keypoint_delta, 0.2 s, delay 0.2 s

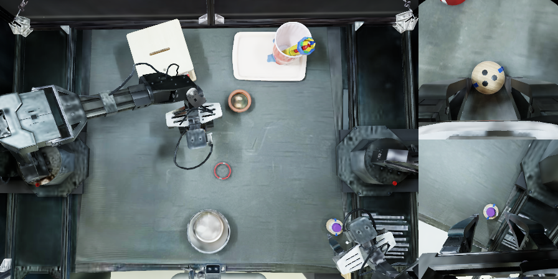R 353 791 -194, -18 93 33, 88 0 48, 61. L -46 835 88, 7 91 -42, -98 -1 -19, 40. Camera 849, -1 100 8, 100 1 0

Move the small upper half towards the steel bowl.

R499512501496500499504500503 L500500500487500497513500503
